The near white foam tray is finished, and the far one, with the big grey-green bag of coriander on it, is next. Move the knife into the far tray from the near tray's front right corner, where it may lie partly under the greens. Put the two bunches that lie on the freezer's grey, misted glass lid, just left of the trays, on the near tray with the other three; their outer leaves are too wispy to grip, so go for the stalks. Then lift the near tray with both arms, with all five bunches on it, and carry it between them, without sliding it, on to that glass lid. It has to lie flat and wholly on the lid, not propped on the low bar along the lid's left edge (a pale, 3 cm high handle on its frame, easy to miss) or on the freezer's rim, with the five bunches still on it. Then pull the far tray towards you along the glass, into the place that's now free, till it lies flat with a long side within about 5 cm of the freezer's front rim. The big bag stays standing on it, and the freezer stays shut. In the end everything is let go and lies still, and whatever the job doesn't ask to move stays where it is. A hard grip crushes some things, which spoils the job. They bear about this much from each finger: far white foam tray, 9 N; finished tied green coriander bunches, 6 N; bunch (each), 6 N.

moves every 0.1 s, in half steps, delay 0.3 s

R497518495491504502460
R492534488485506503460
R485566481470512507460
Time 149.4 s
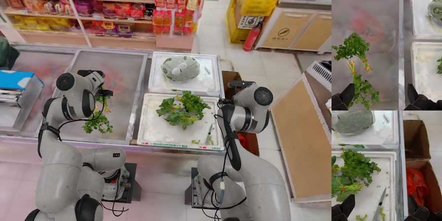C560 R591706382504588548600499492089e567659233 L413705397504588547600498494089e424656246

R480586474461518511465
R477606469451520511474
R475610469449520513484
R473608469446522515494
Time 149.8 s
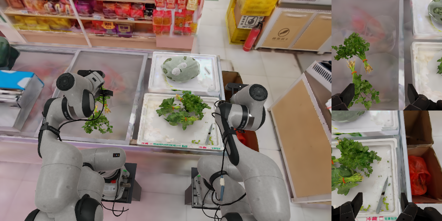C560 R589717378503595532599502485063e567653239 L413705397504588547600498494089e424656246

R478604474446522515500
R480604476457518511500
R481606480468514506500
R483618483491506502500
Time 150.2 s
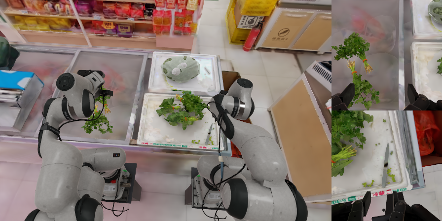C560 R583741370495600493595503468042e568638261 L413705397504588547600498494089e424656246

R484628487504500499500
R488626490511500496500
R491612492509500498500
R495590503
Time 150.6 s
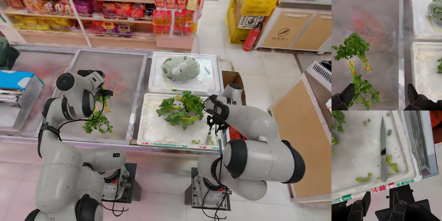C560 R580766365490597476592500460042e571630286 L413705397504588547600498494089e424656246

R498580502
R499558504
R499544504
R499518504
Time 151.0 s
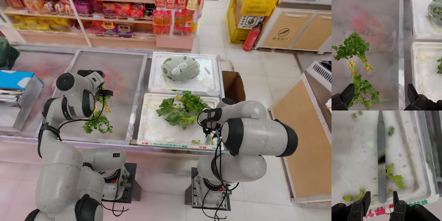C560 R578788363491598480592500460042e573630304 L413705397504588547600498494089e424656246

R497504504
R500498502
R498498500
hold
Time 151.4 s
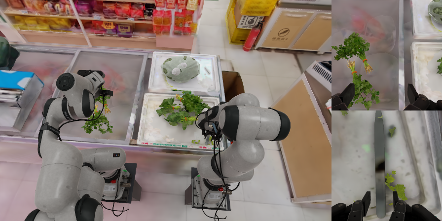C560 R578796364491598481592500460042e573632316 L413705397504588547600498494089e424656246

hold
R498506500
R498512500
R500514502
R500516502
R497514504
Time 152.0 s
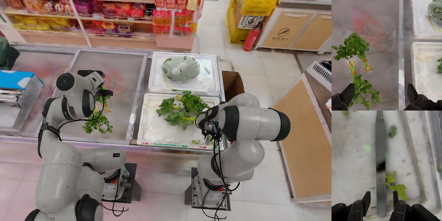C560 R578796364491598481592501460042e573632316 L413705397504588547600498494089e424656246

R498514502
R499512504
R499510504
R500510502
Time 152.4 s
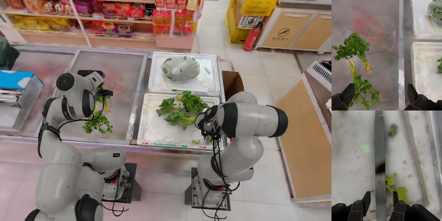C560 R578799363491598481592500460042e573633320 L413705397504588547600498494089e424656246

R500510502
R500510502
R500500500
hold
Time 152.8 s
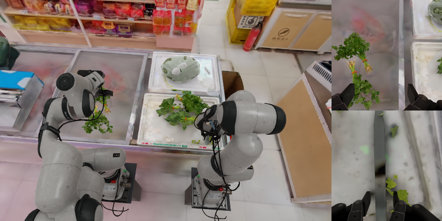C560 R578800363491598481592500460042e573633322 L413705397504588547600498494089e424656246

hold
hold
R500498500500500500460
R500498500500500500460
R500498500500500500460
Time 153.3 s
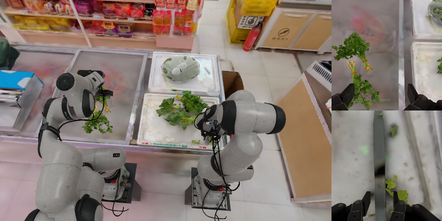C560 R578801363491598481592501460043e573634322 L413705397504588547600498494089e424656246

R500500500500500500470
R500496498500500500480
R502496498500500500482
R502496500500500500482
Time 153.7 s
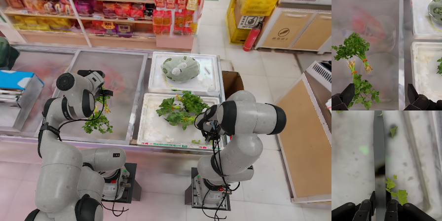C560 R578800363491598481592501460020e573633322 L413705397504588547600498494089e424656246

R502498500500500500482e499502506
hold
hold
hold
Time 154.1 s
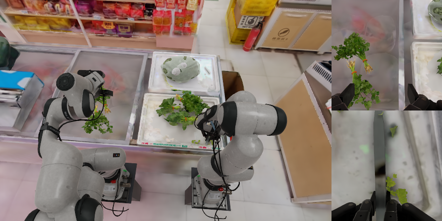C560 R578800363491598481592501460019e573633321 L413705397504588547600498494089e424656246

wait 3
R500486500498502500490
R500470500
R501446508
R504434511
